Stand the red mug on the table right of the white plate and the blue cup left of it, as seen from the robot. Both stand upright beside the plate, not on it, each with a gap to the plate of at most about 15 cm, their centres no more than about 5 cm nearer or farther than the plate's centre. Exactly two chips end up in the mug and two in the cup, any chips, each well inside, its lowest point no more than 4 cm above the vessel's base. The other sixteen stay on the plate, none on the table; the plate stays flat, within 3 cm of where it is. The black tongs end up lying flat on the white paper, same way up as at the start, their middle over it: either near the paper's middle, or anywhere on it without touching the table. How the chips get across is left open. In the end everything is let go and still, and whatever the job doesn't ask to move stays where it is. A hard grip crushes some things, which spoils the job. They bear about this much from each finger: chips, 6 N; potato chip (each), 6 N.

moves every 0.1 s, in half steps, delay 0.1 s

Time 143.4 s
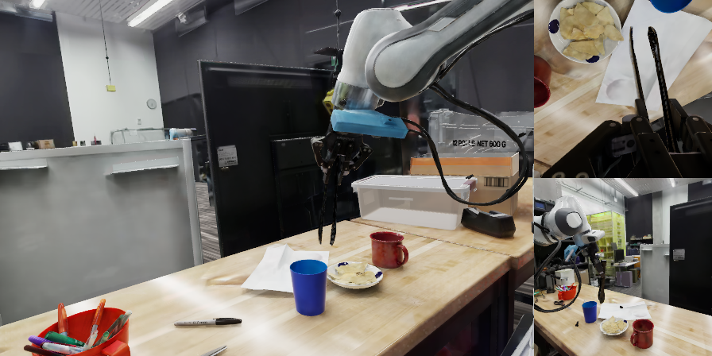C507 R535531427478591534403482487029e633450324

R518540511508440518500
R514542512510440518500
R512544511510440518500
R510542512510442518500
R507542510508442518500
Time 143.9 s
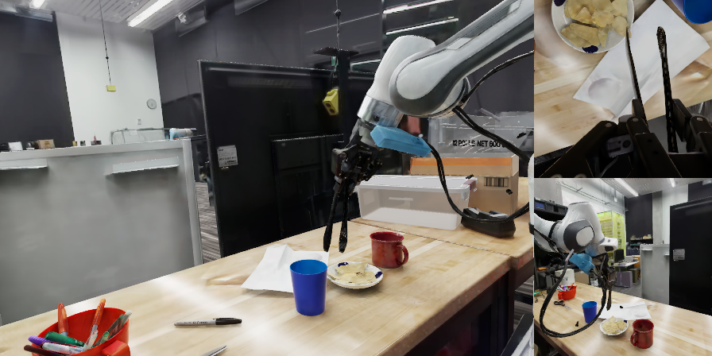C507 R543540433460588526415475453032e644455332

R504540513508442518500e582560572
R500534515508444518500e578564574
R493520511507456517500
R490514507507460515500
R491512505506464513500
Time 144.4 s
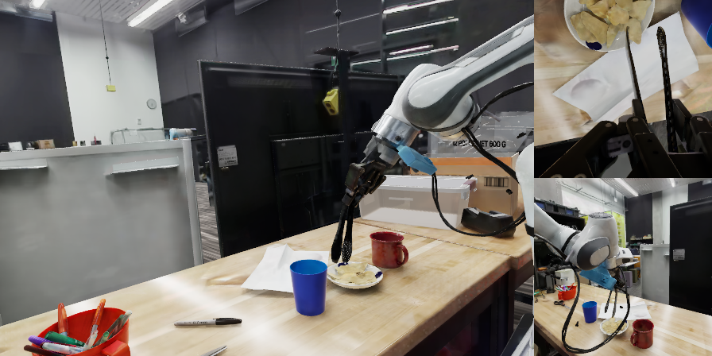C507 R547548438448584516433472431032e653461341

R492512502506466511500
R492512502503470510500
R489508499503474510500
R489506497503476510500
R487508498502476508500
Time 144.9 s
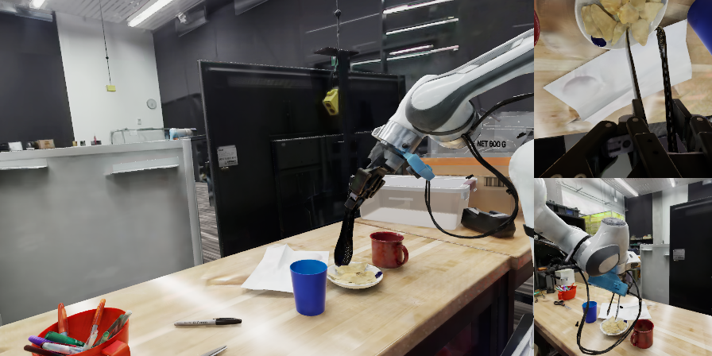C507 R548550440444582511443471423032e657465346

R489508497502476508500
R486506496501478508500
R484502495501484508500
R482500491501486508500
R482498489500490506500
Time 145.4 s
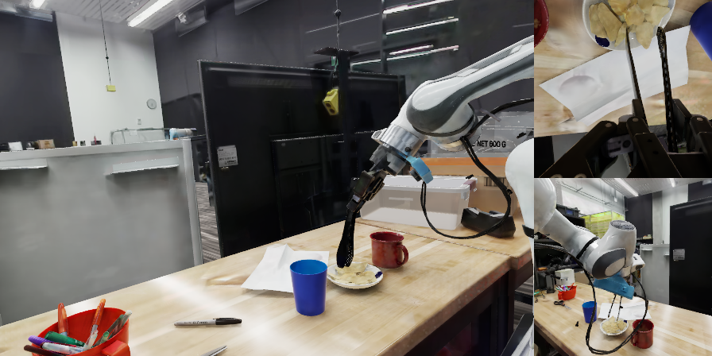C507 R550552442442581507449471419032e659468349

R481498487502490506500
R482498489502490506500
R482498489500492506500
R487498492499494504500
R494498496
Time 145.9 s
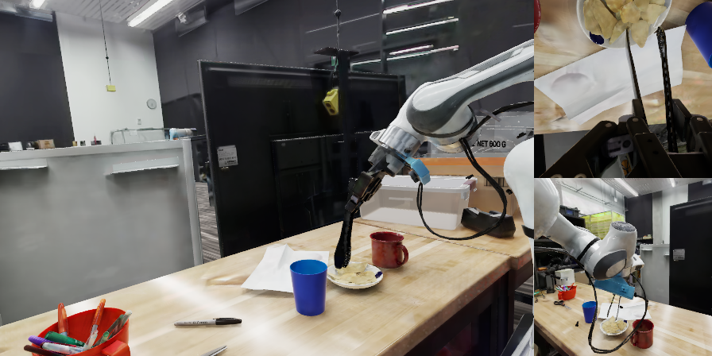C507 R547552440440580505454470416032e661470351

hold
hold
R503500503
R503502503
hold
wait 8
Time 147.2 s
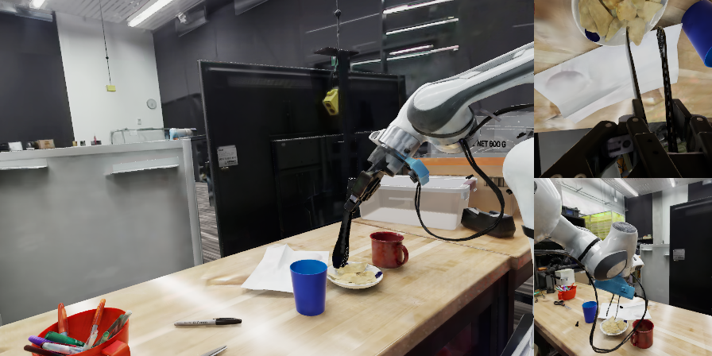C507 R547552440439579505455470416032e662472351

hold
hold
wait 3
R485504505499498496500
R474508510498496492500
R465512515495494491500
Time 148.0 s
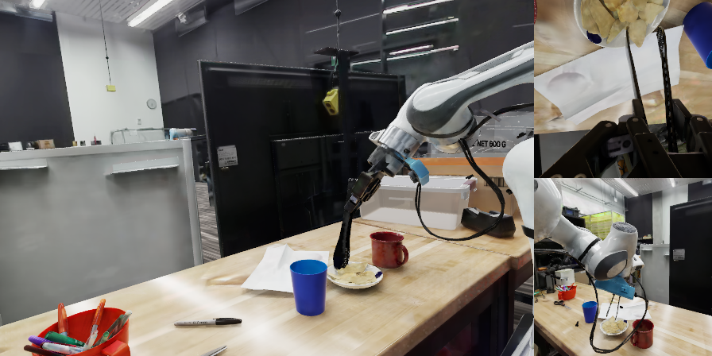C507 R547552440440580504455471416032e661471352

R464514518494494489500
R473514515493496492500
R480516511492500494500
R485518507492502496500
R489520504491502497500
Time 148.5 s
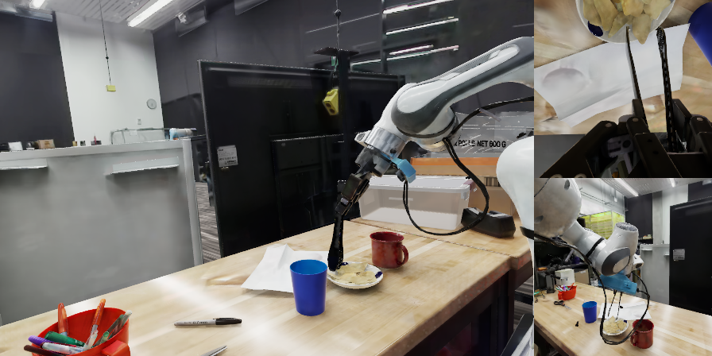C507 R542554443445583502457474413032e656467360

R487520500491502499500
R489520497492504501500
R489518497494504502500
R491512499494504502500
R492508501495504504500
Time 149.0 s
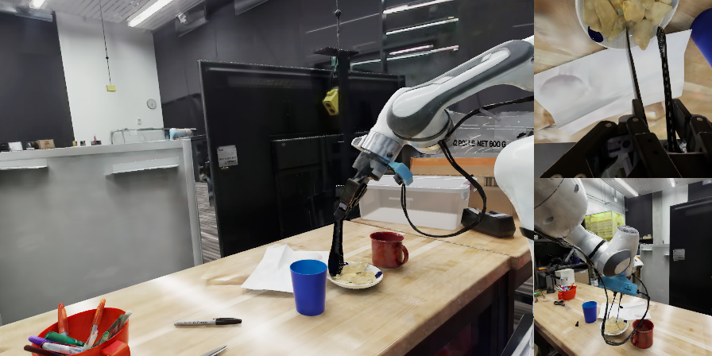C507 R541557442446584500458473413032e655467362

R492504501497506503500
R492504501497506503500
R492504501497506503500
R492504501497504503500
R492504501
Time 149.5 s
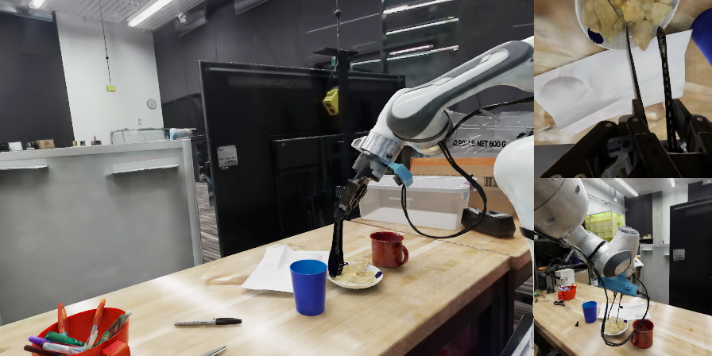C507 R541557443446584500457472414032e654466362

R493502498
hold
hold
hold
hold
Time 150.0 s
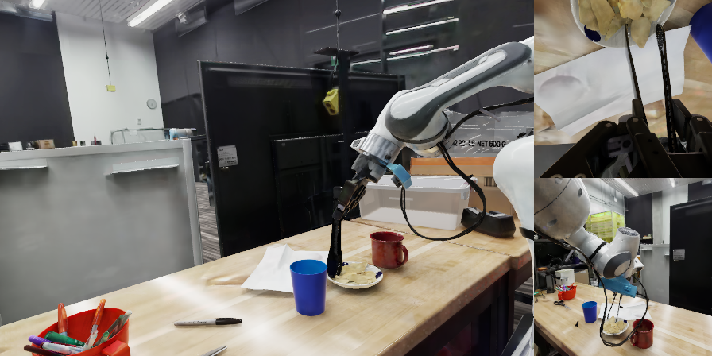C507 R540557443445583500456471415032e654466363

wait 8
R501502497500500500495
R501502497500500500495
hold
hold
hold
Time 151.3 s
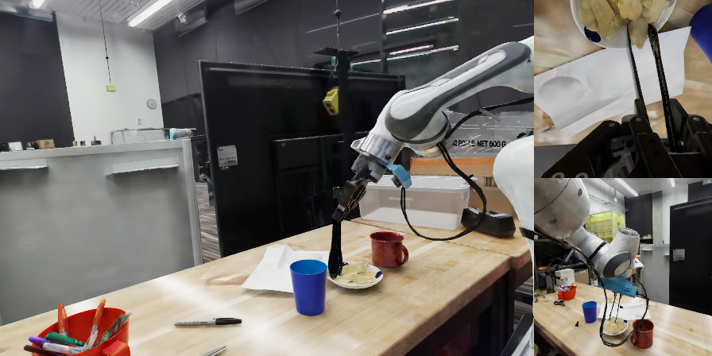C507 R540557442445584500456471415027e654466363

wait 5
R494496502
R489492504
R487476504
R485462505
R487446504
R492436507
R501446508
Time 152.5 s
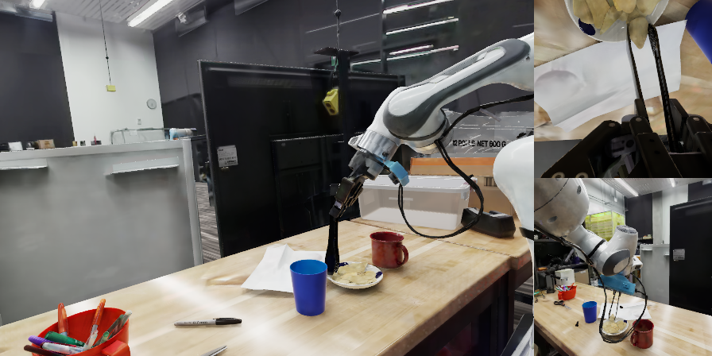C507 R537554442445583500457471415027e654466363

R507458510
R509472508
R508478506
R508478506
R508478506
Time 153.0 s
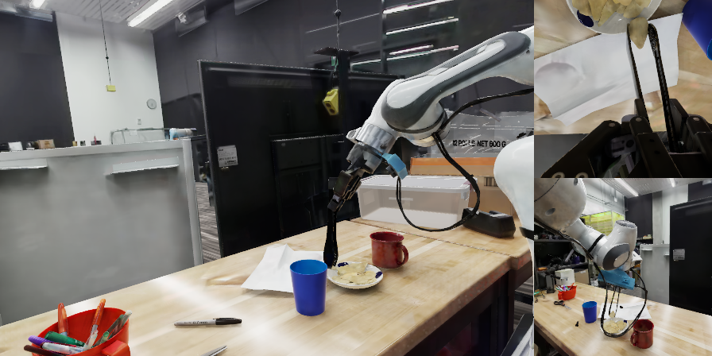C507 R538551442446584500456472415027e653465362

R506480504
R503484503
R500492500
hold
hold
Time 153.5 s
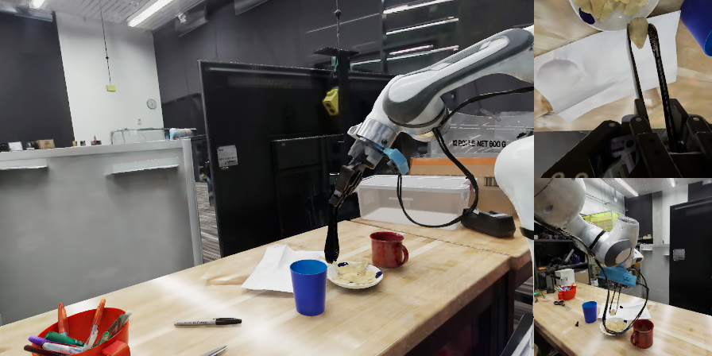C507 R538548443445583500456471415027e654466361

hold
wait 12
R492482488503512495500
R483460474503522491500
R473436456505534484500
R472424444508544479500
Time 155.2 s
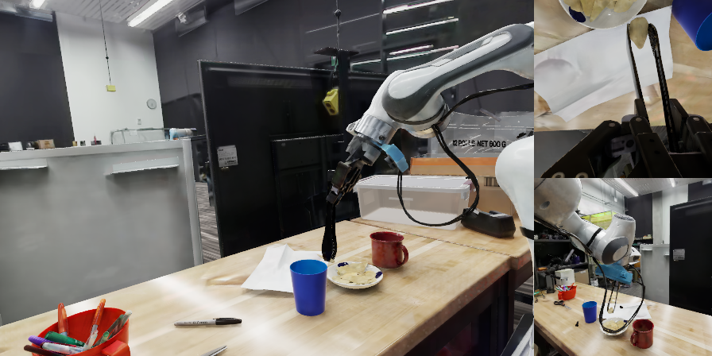C507 R535543440447584503450471419027e653464357

R472426438511550475500
R471434436510552474500
R470456434509550474500
R470472434507546477500
R478484446506538479500
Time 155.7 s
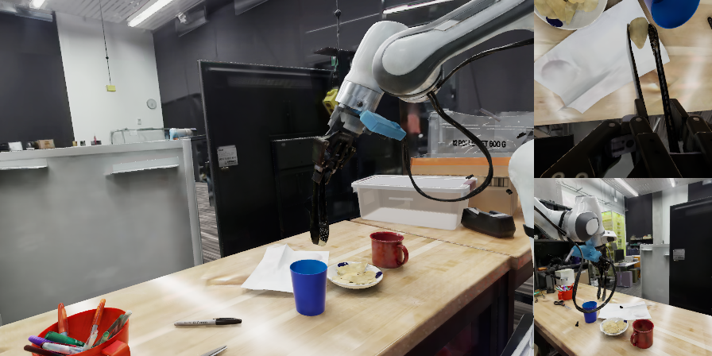C507 R526529425462590520425482436027e645455342

R482494449507534481500
R486498456507532483500
R488500462506528486500
R490502470506524487500
R496502480507520489500
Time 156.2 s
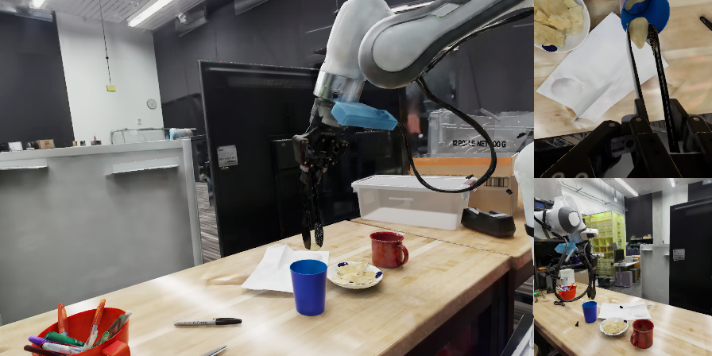C507 R519528414473593527414490450027e638450336

R500500487507516489500
R502498493505514490500
R504496499506512492500
R504494501506512492500
R503494501506512492500
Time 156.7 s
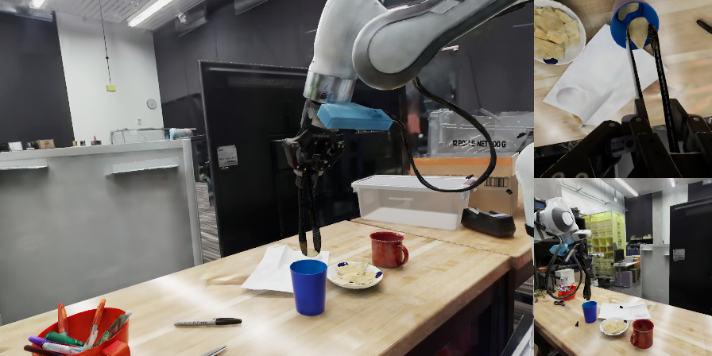C507 R517529409478593529410493457027e635449335

R503492501506512492500
R501492504506510492500
R503490510506508492500
R507490515506506494500
R508490518504504494500
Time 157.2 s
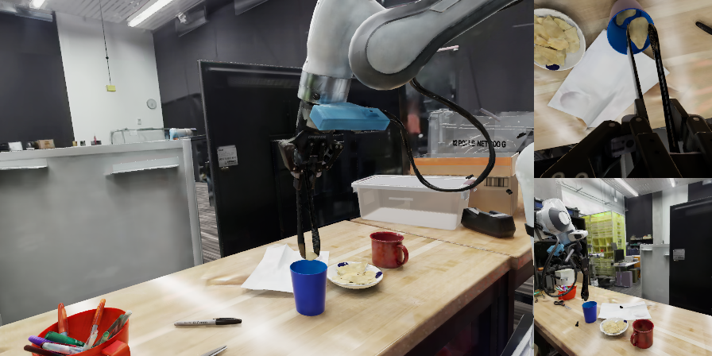C507 R516530406481593531408495460027e633448334

R510490518504504494500
R510490518504502494500
R510490518505502496500
R507492517505502496500
R506494513
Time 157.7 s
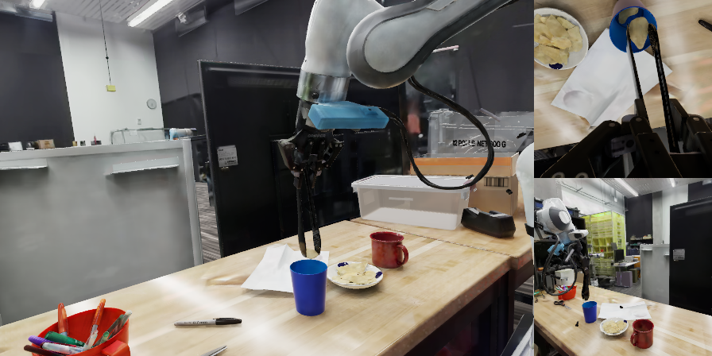C507 R516529408483593532408496461027e633448334

R504498507
hold
hold
hold
hold
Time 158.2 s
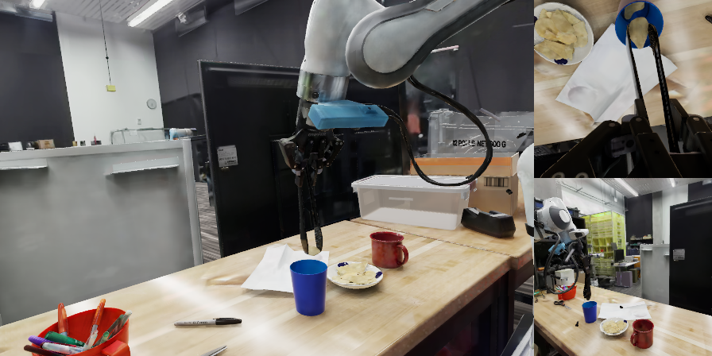C507 R517528409484593533408498462027e631447334

R496524508
R493548517
R493574517
R492592513
R494578506
R494570500
R493560498498498507500
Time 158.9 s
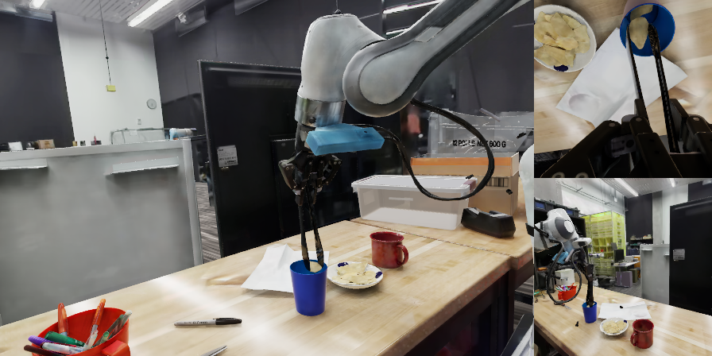C507 R517540411487593533407500462027e626445336

R495554497498498507500
R497550497500500506500
R497542497500500506500
R495536497500500506500
R495530497500498506500
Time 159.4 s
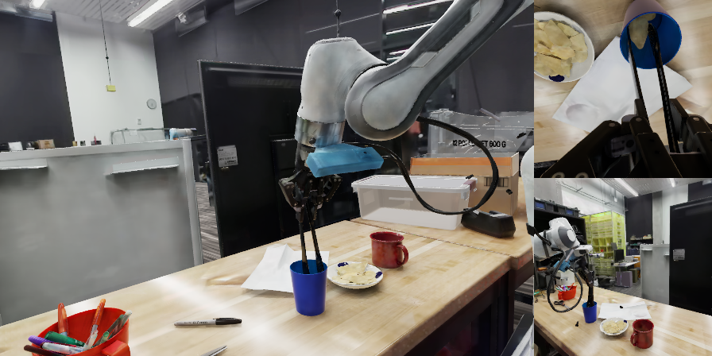C507 R517549412487593533407501462027e620443338

R495528497501498508500
R496526495499498509500
R498526494498500507500
R498522494498500507500
R496516495500500506500
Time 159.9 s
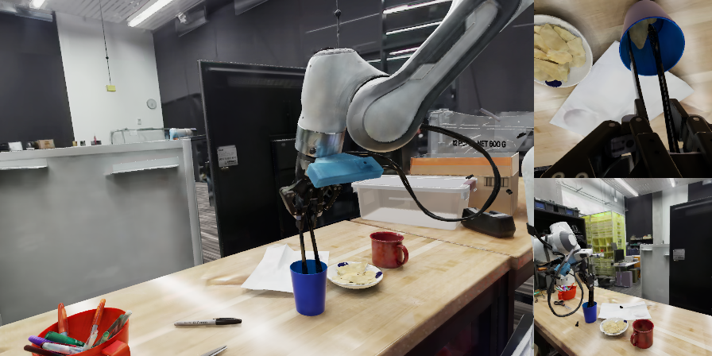C507 R517552412487593533407500462027e618442338

R496512495501498508500
R496508495501498508500
R496506495500498506500
R498506494498500507505
R498504494498500507505
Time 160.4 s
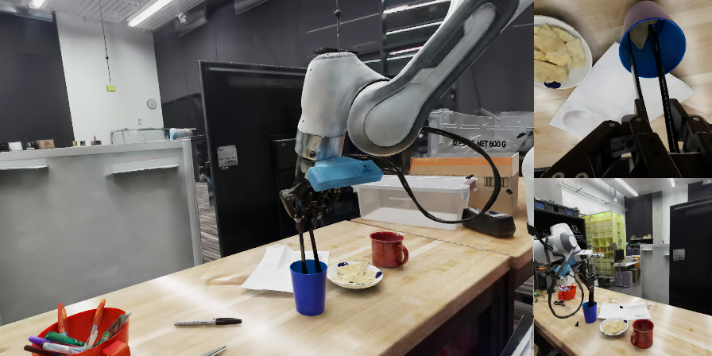C507 R516553412486593533408500462028e617442339

R499504496500500506500
R501504496
hold
hold
R502496499
